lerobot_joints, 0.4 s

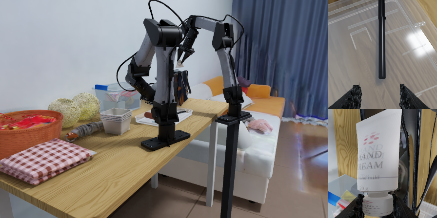R joints -10 110 125 -86 -15 55, 412 -256 261, 36 21 -91, -82 -41 -41, 26. L joints -11 88 45 -40 44 80, 225 62 67, -6 -71 -71, -100 9 -1, 37. Camera -598 780 349, 72 -64 -26, -67 -75 0
{"right_j1.pos": -10.3, "right_j2.pos": 109.9, "right_j3.pos": 124.8, "right_j4.pos": -85.6, "right_j5.pos": -15.2, "right_j6.pos": 55.2, "right_grip.pos": 28, "left_j1.pos": -11.2, "left_j2.pos": 87.7, "left_j3.pos": 45.2, "left_j4.pos": -39.9, "left_j5.pos": 44.5, "left_j6.pos": 80.5, "left_grip.pos": 39}

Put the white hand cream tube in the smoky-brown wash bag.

{"right_j1.pos": -6.9, "right_j2.pos": 117.4, "right_j3.pos": 124.5, "right_j4.pos": -86.4, "right_j5.pos": -7.4, "right_j6.pos": 57.0, "right_grip.pos": 0, "left_j1.pos": -21.1, "left_j2.pos": 92.6, "left_j3.pos": 39.4, "left_j4.pos": -18.8, "left_j5.pos": 41.7, "left_j6.pos": 65.6, "left_grip.pos": 40}
